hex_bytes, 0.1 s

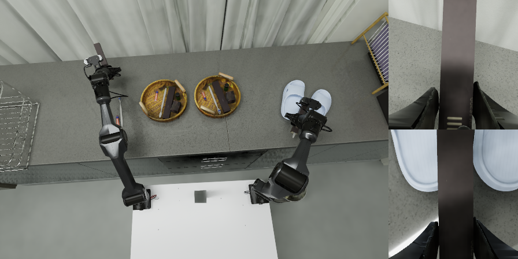R 452 927 356, 16 93 32, 89 1 -46, 28. L -474 887 637, -25 65 72, 94 -1 34, 27. Camera 1017, -3 94 33, 100 3 0

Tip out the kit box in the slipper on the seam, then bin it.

83176380E8248097B9BFD800800800800800800BF6
